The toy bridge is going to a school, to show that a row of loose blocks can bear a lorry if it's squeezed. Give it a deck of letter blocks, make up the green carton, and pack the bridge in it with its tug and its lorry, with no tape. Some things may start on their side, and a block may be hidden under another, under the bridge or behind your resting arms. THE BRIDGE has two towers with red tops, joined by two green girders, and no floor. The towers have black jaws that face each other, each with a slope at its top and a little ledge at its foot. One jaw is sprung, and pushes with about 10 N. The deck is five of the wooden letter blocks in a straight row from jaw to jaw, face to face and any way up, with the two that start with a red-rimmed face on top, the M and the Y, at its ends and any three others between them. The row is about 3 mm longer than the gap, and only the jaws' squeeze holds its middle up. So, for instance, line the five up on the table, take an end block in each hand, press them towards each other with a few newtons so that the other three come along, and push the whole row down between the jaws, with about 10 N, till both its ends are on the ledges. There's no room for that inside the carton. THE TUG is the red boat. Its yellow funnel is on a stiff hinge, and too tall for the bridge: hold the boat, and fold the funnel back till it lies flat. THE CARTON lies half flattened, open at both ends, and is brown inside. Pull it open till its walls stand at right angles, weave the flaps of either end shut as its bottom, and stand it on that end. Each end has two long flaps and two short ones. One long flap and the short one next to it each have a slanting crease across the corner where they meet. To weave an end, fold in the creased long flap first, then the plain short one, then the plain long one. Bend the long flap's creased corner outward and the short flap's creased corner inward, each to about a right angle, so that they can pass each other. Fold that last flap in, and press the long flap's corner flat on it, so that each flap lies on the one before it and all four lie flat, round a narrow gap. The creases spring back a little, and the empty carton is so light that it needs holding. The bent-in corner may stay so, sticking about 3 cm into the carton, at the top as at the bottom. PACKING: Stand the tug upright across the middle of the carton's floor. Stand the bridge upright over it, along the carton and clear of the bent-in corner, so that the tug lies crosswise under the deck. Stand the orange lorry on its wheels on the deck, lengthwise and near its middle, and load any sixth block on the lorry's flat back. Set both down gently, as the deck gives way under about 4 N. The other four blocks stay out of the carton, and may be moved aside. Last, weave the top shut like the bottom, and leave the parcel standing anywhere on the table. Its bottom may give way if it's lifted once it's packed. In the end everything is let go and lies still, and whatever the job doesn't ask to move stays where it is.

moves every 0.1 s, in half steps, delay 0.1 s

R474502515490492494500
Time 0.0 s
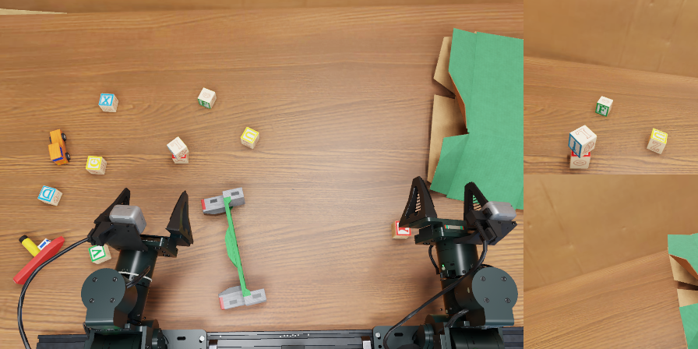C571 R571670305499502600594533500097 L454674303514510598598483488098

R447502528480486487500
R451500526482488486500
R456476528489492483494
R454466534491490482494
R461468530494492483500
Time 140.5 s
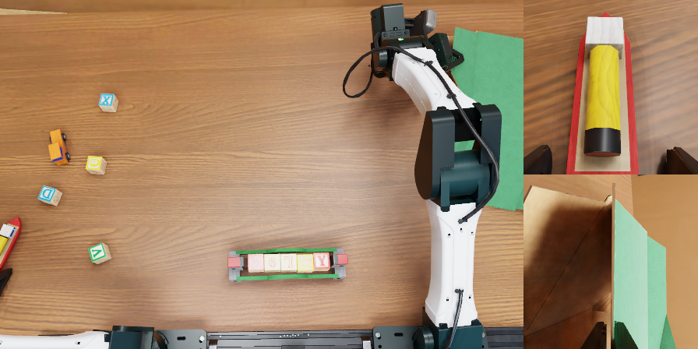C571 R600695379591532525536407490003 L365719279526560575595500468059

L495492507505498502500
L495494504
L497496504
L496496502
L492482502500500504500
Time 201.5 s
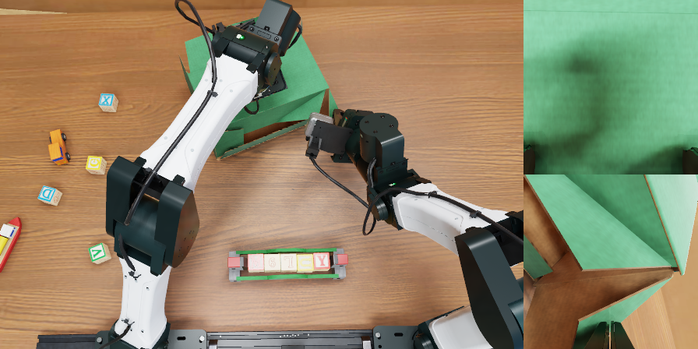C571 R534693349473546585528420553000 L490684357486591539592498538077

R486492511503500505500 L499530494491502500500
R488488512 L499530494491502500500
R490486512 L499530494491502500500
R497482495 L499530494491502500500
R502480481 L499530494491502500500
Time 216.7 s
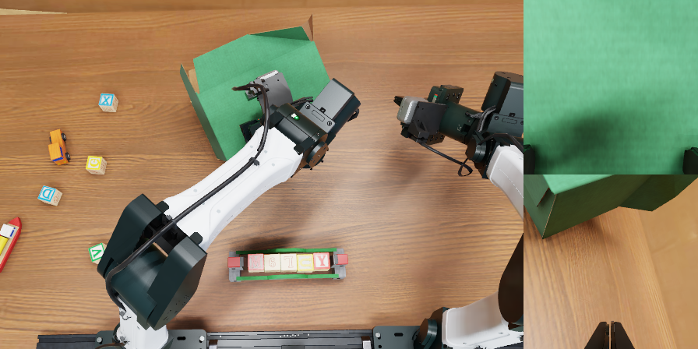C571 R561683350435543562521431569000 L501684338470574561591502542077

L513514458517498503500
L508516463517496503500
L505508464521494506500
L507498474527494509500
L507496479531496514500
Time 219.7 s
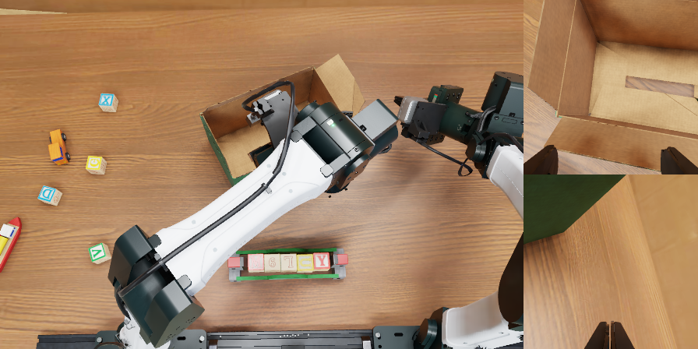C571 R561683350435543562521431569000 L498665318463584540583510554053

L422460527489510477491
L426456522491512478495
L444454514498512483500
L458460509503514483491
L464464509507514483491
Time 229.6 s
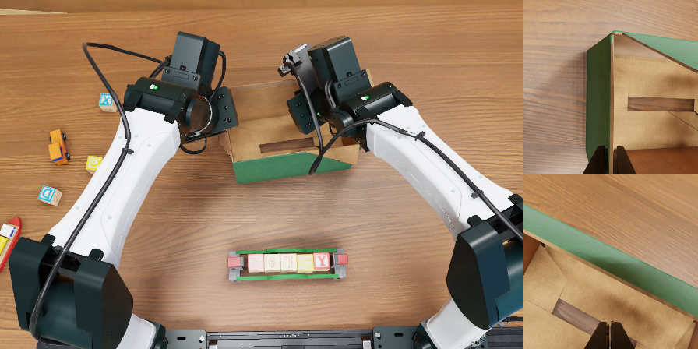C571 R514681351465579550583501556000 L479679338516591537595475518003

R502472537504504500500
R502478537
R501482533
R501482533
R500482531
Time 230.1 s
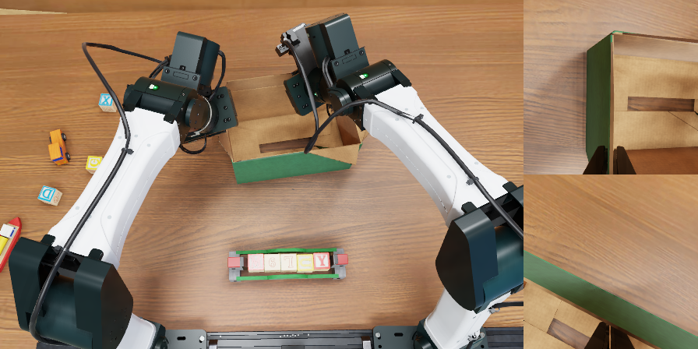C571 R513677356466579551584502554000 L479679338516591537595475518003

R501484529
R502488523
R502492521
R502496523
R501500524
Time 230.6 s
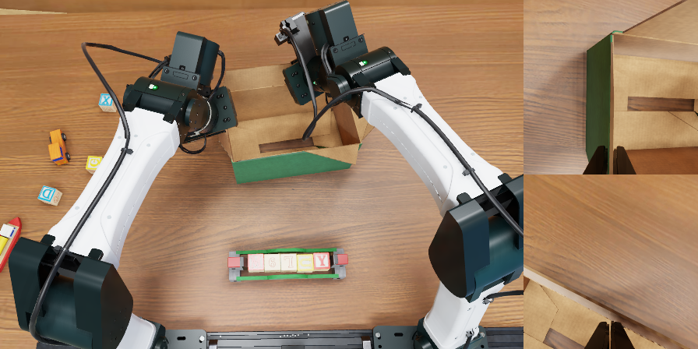C571 R513675360465579551584502554000 L479679338516591538595475519003

R501500524
R502500519
R503500514
R503498510
R503498510
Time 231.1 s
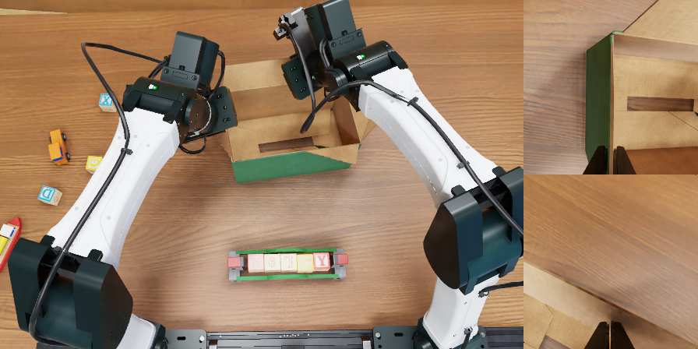C571 R512676362465578551584502554000 L479679338516591538595475519003

R504498509
R504500509
R504500507
R504500507
R504500505
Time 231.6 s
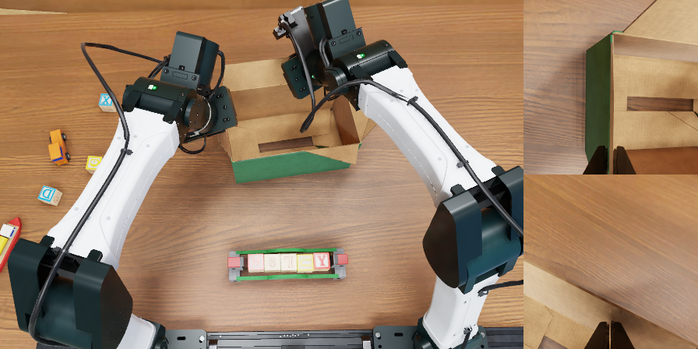C571 R512676363465578551584501555000 L479678338516591538595475519003

R504500505
hold
hold
hold
hold
R505472491503502501500 L500500500500500500533
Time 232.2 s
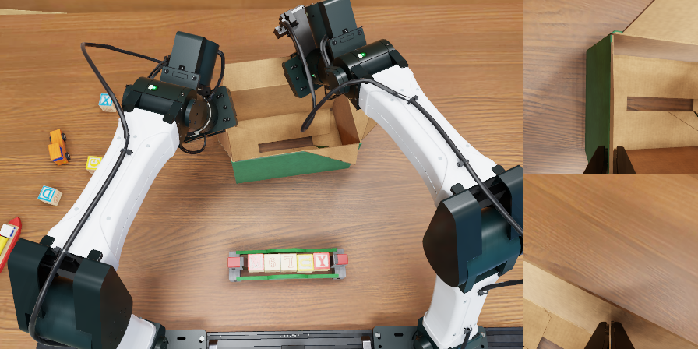C571 R513675363465578552584501554000 L479678338516591538595475519003

R510444484505502502500 L500500500500500500533
R513414476506500504500 L500500500500500500520
R511406477509500505500
R506384471506490499514
R502380459499478494510
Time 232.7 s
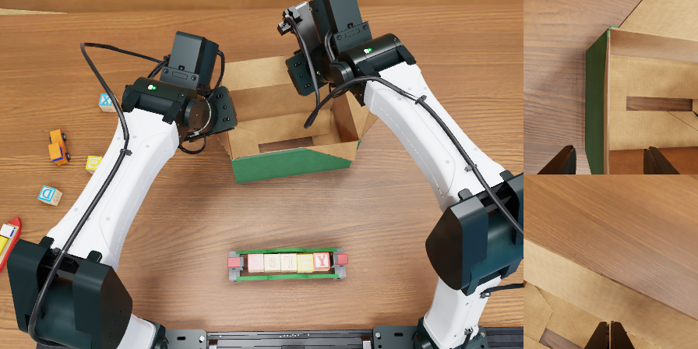C571 R515669360467580550584501554004 L479678338516591538595475519035

R496392464499474494506
R487420455502470495508
R481458438498466492508
R477470420496464491500
R477460431500468496500
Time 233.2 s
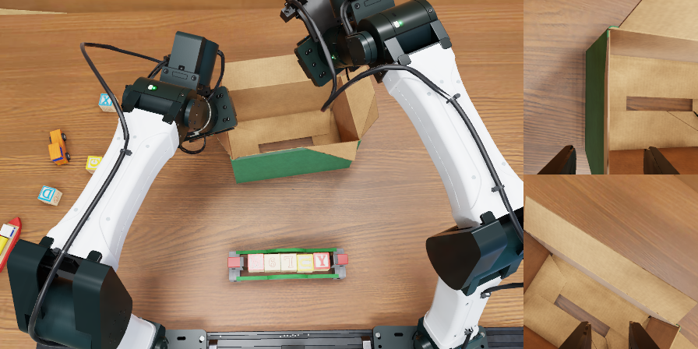C571 R517655352467584543575496566018 L479678338516591538595475519035

R473462417501468497510 L501486502504500500500
R477472402498468496510 L503470505508500498500
R482488386492466493505 L502454508510500497500
R485502401488472493500 L502452508512500497500
R486516402490474494510 L499442503512500497500
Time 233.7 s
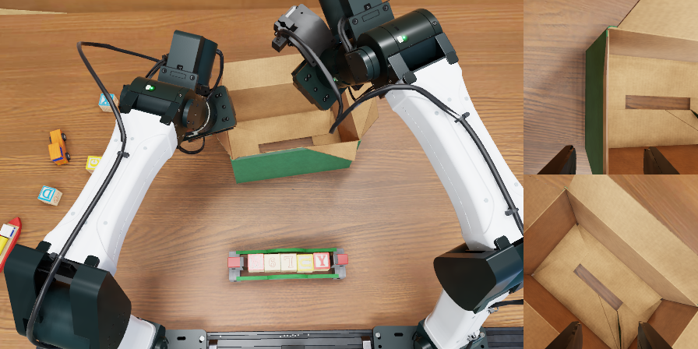C571 R515652339466587535563493577028 L479675338517590540595474518035

R485522396492474493510 L496434493510500497500
R486520384495472494505 L495426489510500497500
R488506406498478496500 L497434495510500497500
R493510408498480496510 L497446495508500498500
R494520405496478495510 L497456495
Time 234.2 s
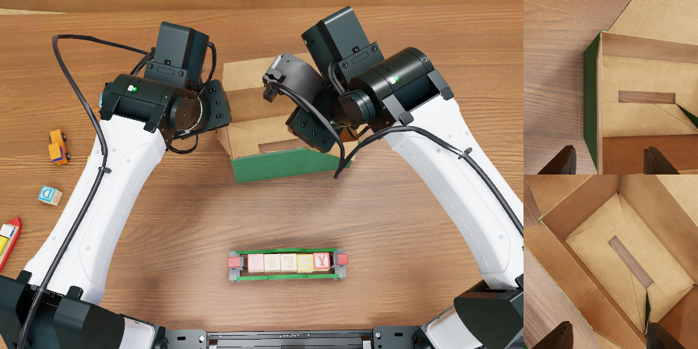C571 R513657324466590528552493585042 L478665335517589542595473517035

R495528394494476492505 L495458494
R496520411495480494500 L496460497506500499500
R497522412496480493510 L484482494502492499500
R500528409496480493510 L468506489497482499500
R499536398496476491505 L455524484491474500500
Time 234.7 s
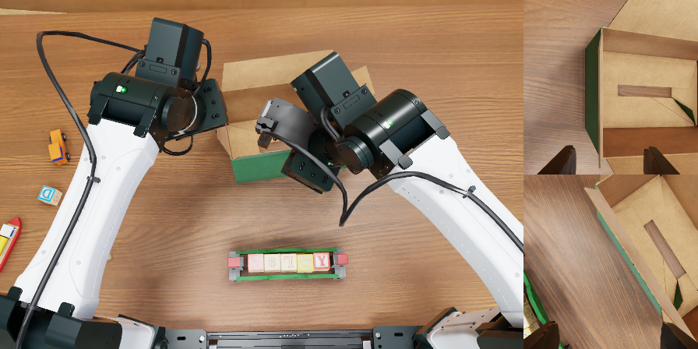C571 R511662309467592520541494591056 L476661332517589542594473519035

R501526415496482493500 L456532483489474501500
R503532419496480493510 L457530485488472499500
R504540416494478492510 L455524484490468498500
R503550405493476490505 L450520484490464498500
R503536425495480494500 L461516488493472499500
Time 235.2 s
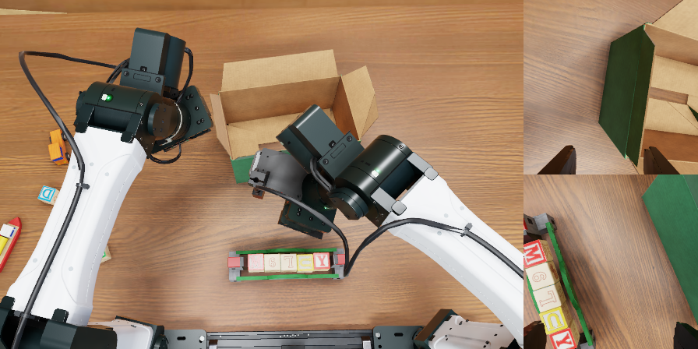C571 R510669296469594515529495596066 L469665329512591539590473533035

R505542428496480491510 L459518489493470499500
R505552428496476491510 L455522486493468499500
R507566419494472487505 L449522482491464500500
R511552435493478490500 L460518486493472499500
R512556447493478490510 L461518488493472499500
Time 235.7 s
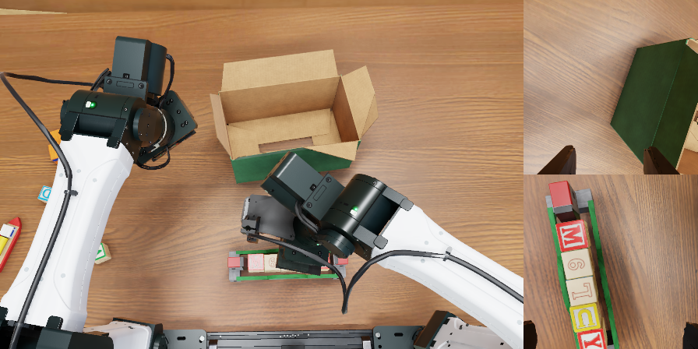C571 R509679283474596507514497599075 L461667327507593537582473551035

R511568455492476488510 L457520485493470499500
R513586449488470484505 L452522483493466499500
R513578454488474484500 L457520485493470499500
R511564463490482489500 L449522482491464500500
R505550473494488496500 L438526477490458498500
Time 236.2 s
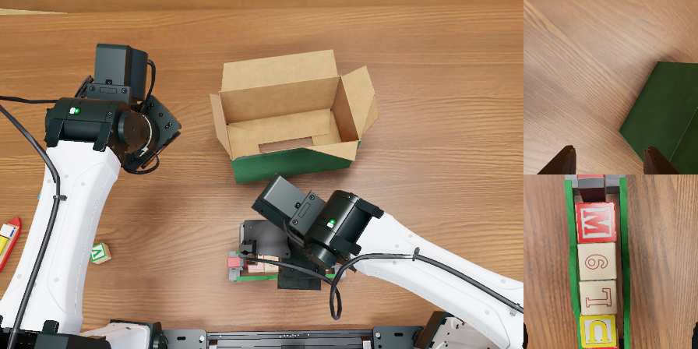C571 R508691280479598502502498600085 L455669325503594535572473564035

R503540479495492498500 L427530473488450497505
R506538479494494496500 L426528471489446496505
R509530478492496497500 L427530473489446496500
R513524476492496497500 L426532471488446497500
R515520472491496495500 L426540471486446498500
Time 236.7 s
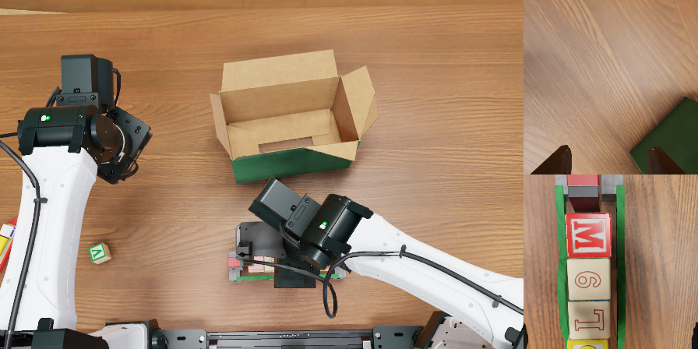C571 R507694282476597504500496600085 L441673320496596529547476585039

R515518472491496495500 L426550471481444498500
R514518473491496495500 L428552471480444496500
R514518473491496495500 L425550470482444495500
R511512477494498496500 L426546467483446497500
R505506482 L428542466485446496500
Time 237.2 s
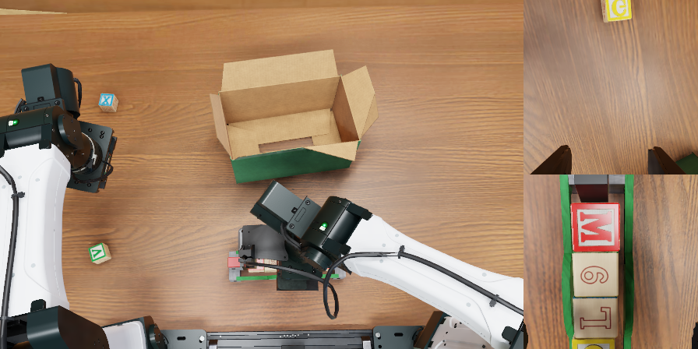C571 R508697280478598501500499600085 L426678316491597521515481597039

R503502488 L424530477488446499500
R501498493 L420518486493446499500
R503498496 L420518486494446501505
R501496497 L420516486494444501505
R500496500 L421520483494444501500
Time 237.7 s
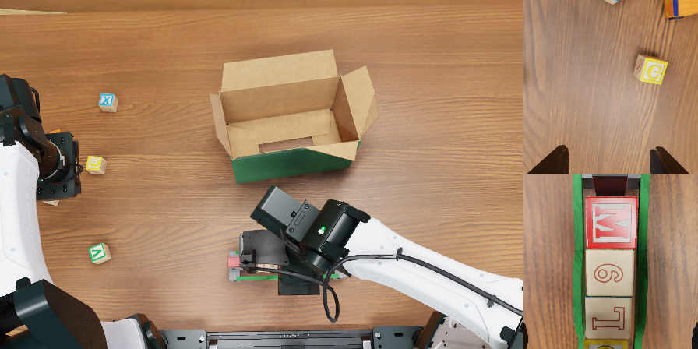C571 R508697278479598500498500600085 L412681312487598514482484597044

R500496500 L421524479491444500500
R499496503 L420524477491444500500
L420524477491446500500
L420524477491446500500
L422524476491446500500
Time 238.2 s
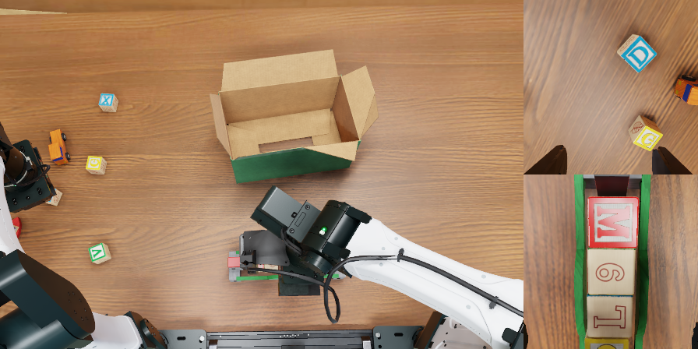C571 R508697278479598500499500600085 L397685307486599505450489586044

L422524476492444502500
L421526474492444502500
L422526473491444500500
L422528471491444500500
L422528471491444500505
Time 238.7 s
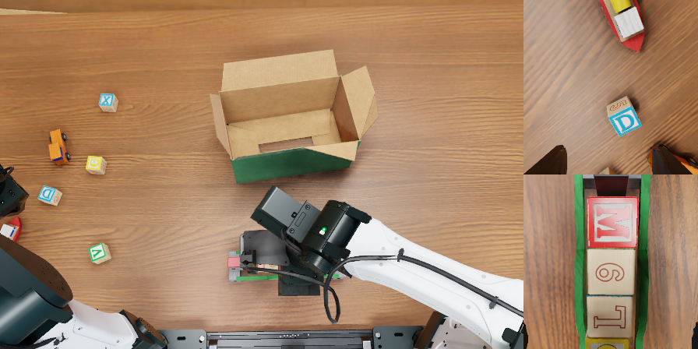C571 R508697278479598500499500600085 L383689302487599496424493564044

L422528471489444501505
L423528471489446501500
L429528472490450503500
L445524478492460502500
L466518485492474502500
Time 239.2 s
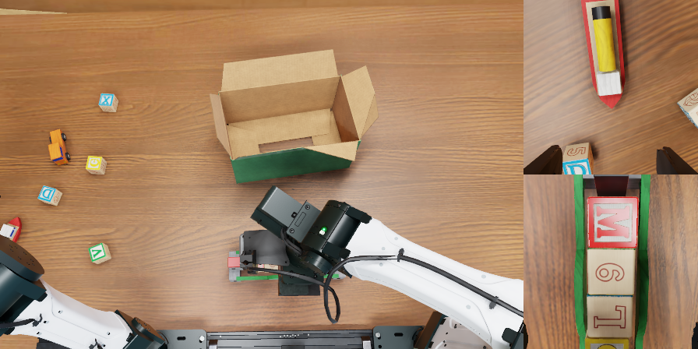C571 R508697278479598500499500600085 L370693297491599489408495538049

L480514492494484501500
L488512495494490501500
L488512495494492501500
L493526490493494499500
L497536488492496497500
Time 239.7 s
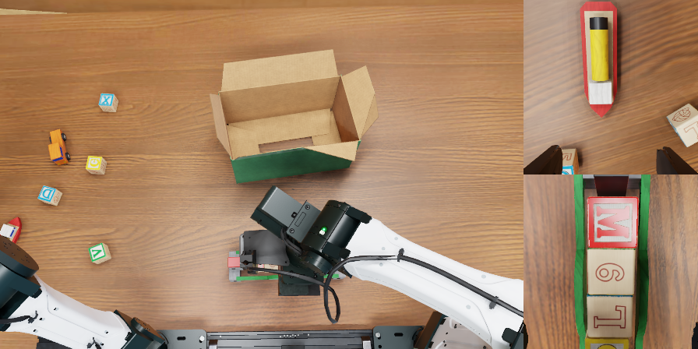C571 R508697278479598500499500600085 L369693297491599488406495533049

L503542488493496495500
L507544483492496493500
L509546482492496493500
L506544486493498495500
L505542488493498495500
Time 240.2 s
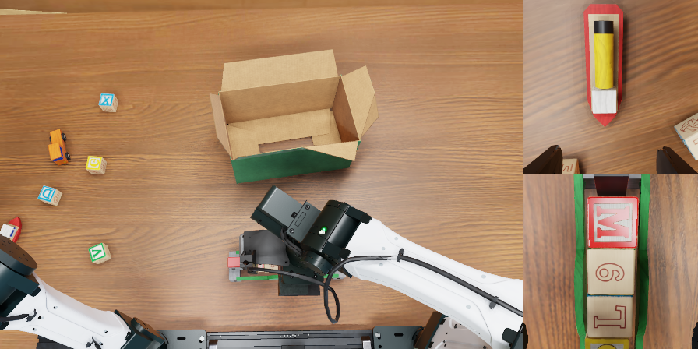C571 R508697278479598500499500600085 L369696296492599487406497533049

L504542489495498494500
L504540489495498494500
L505534488496498495500
L506530490496498495500
L506526490496498495500
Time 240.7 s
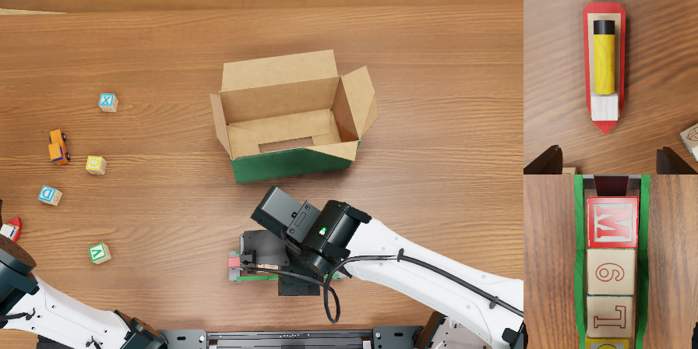C571 R508697278479598500499500600085 L369700296493599486406497533049

L505522491496498495500
L505522491496498495500
L505522491496498495500
L503520492496498495500
L502514495
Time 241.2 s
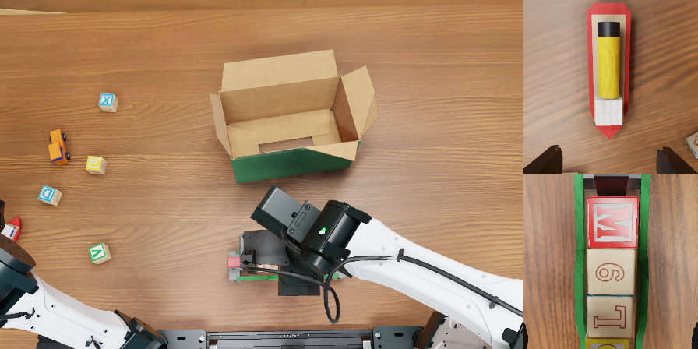C571 R508697278479598500499500600085 L370702295494599485405499533049

L500506496
hold
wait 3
R500522500 L500520500
R500542500 L498536501
R507546496 L502534499
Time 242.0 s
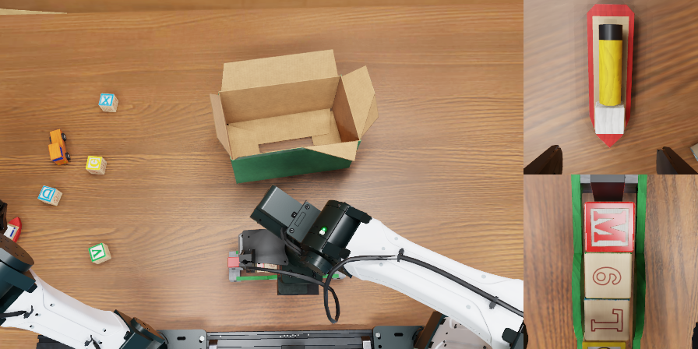C571 R506697280475597502499497600085 L369705295494599485405499532049

R521558488494498492500 L504532498
R516560488494498492500 L502528499
R516560488494498492500 L502528499
R518556487494498492500 L504526498
R518546487494498492500 L502518499
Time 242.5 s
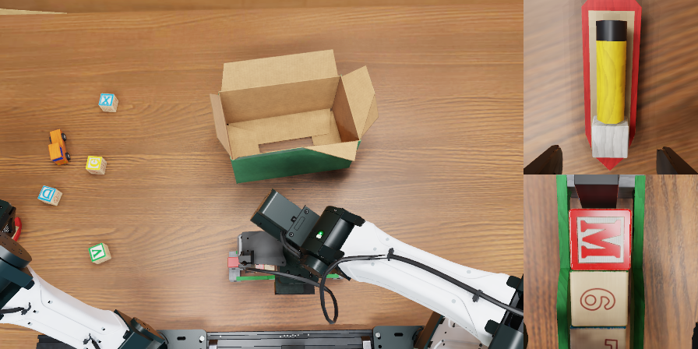C571 R506703280475597502499497600085 L370711295495599485405500532049

R517542485494498492500 L502514499
R515542486494498492500 L500516500
R516544488494498492500 L502518499
R518544487494498492500 L502518499
R518540487494498492500 L502514499
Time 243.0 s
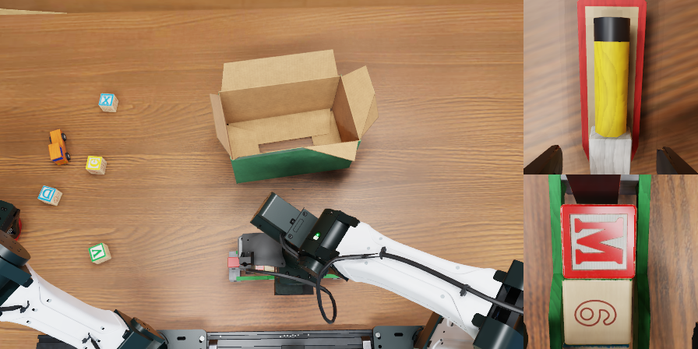C571 R506707280475597502499498600085 L370715295495599484405500532049

R517538485495498494500 L500512500
R516534488495498494500 L502508499
R518530487494498492500 L502504499
R517526485494498492500
R515526486495498494500
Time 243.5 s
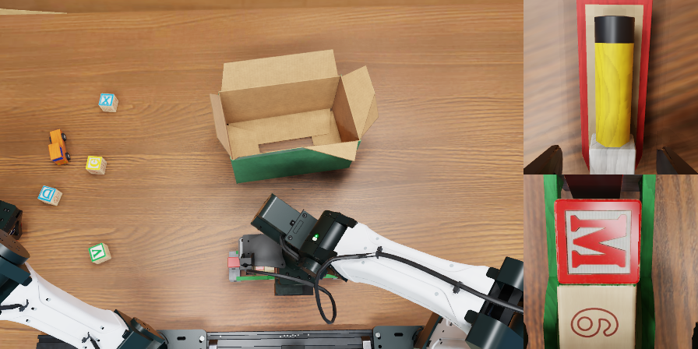C571 R506709279475597502499498600085 L370716295495599484405500532049

R516526488495498494500
R516526488495498494500
R514520489495498494500
R507512492
R503504496
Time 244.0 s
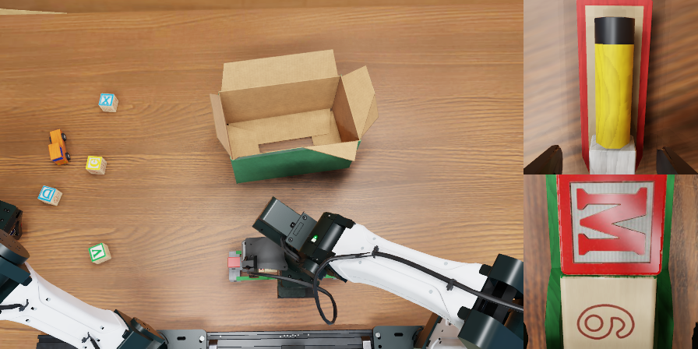C571 R508711278478598500499500600085 L370716295495599484405500532049

R501502497
hold
hold
L500500500501500502460
L500500500501500502460
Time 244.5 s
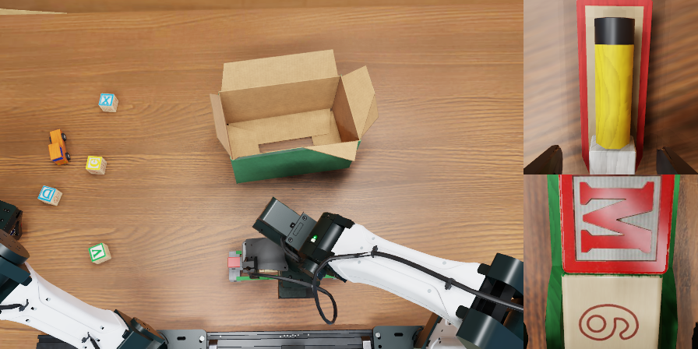C571 R508712278479598500498500600085 L370716295495599484405500532027

L500500500500500500473
L502498499500500500479
L500498500500500500479
L500498500500500500479
L492450506505500506490
L483402515511500513490
L496390515510518511490
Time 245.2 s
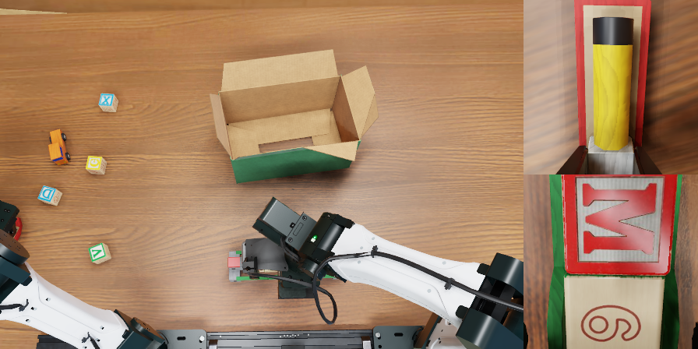C571 R508712278478598499498500600085 L371715294497598482405503532022

L501388524511534514490
L516404523510548511490
L530420525508558507490
L546428526507562505490
L561432524506564504490
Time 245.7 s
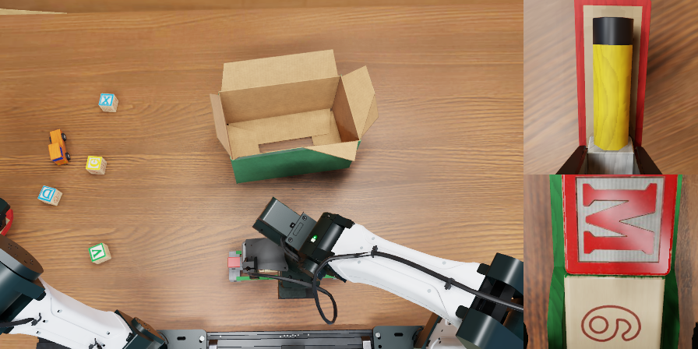C571 R508712278478598499498500600085 L374700297488599489415496553022

L572434525505562502490
L578434527505560502490
L560448522505544502490
L562452523507540501490
L570452521507540501490
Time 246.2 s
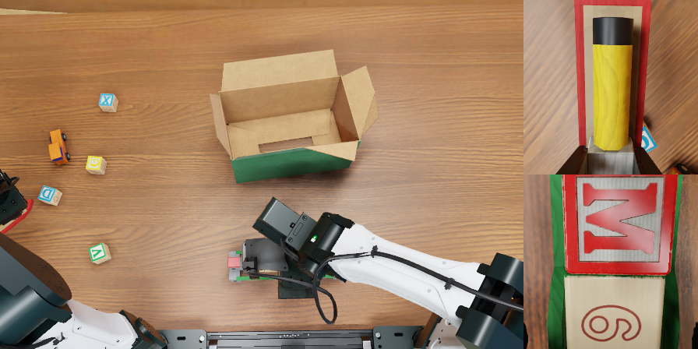C571 R508712278478598499498500600085 L386692300484599494436495577022

L571454523507540501490
L575450526510540502490
L578452524507540501490
L582452522506538499490
L594434537512544503490
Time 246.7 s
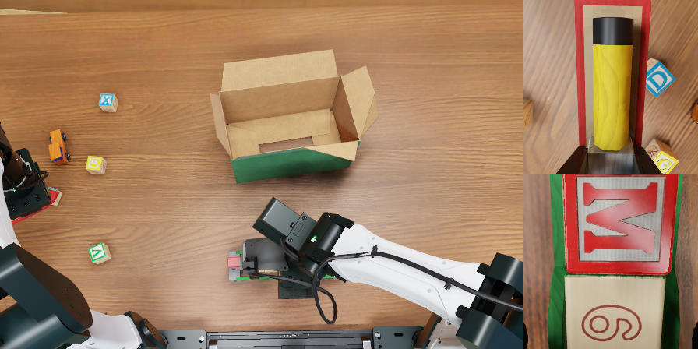C571 R508712278478598499498500600085 L401685305483599498457494590022

L603418548518548505490
L603420548518546505490
L590426543517540503490
L584434535514534502490
L562444527514526502490
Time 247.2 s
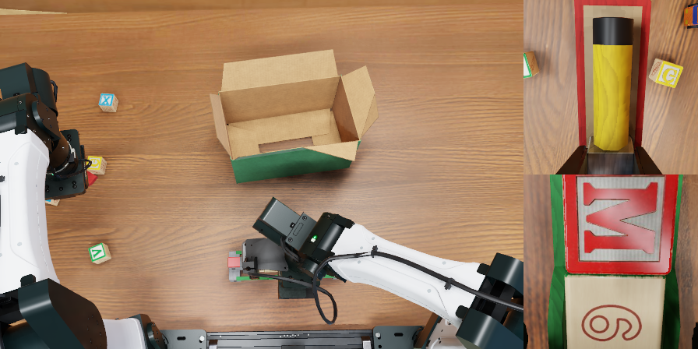C571 R508712278478598499498500600085 L419677310482598505482492598022

L565450528512526501490
L570452530509528500490
L584454535507532501490
L561464530507522501490
L561468528506520499490
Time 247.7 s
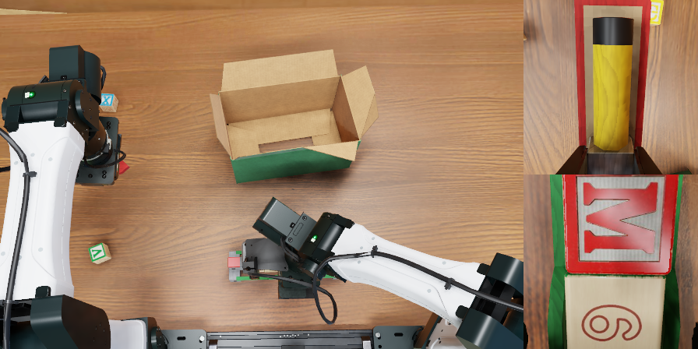C571 R508712278478598499498500600085 L436672315484598510504491599022

L566462526507522501490
L579454530509528500490
L563458525509522500490
L561460526509522500490
L570458526507524501490
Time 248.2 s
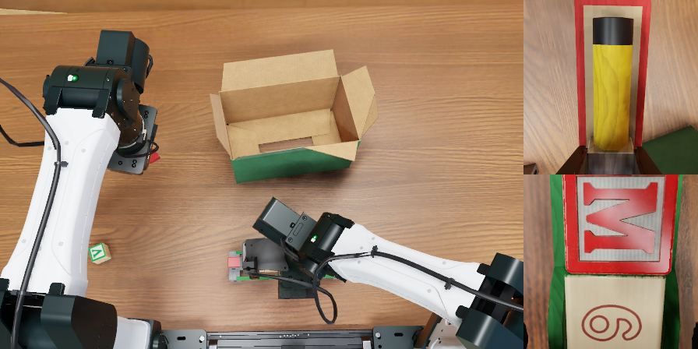C571 R508712278478598499498500600085 L448668319486598513520490598022

L583454529509528500490
L563460525509522500490
L562462523509522500490
L567460523507526501490
L582456527509532500490
